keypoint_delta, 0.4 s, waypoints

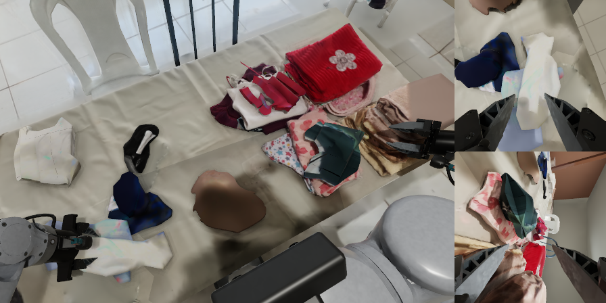R 459 642 319, -81 42 40, -38 -91 20, 74. L -346 705 31, 21 98 4, 14 1 -99, 51. Camera 824, 0 92 39, 100 0 0

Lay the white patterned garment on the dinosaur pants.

L508505491495500490502501500
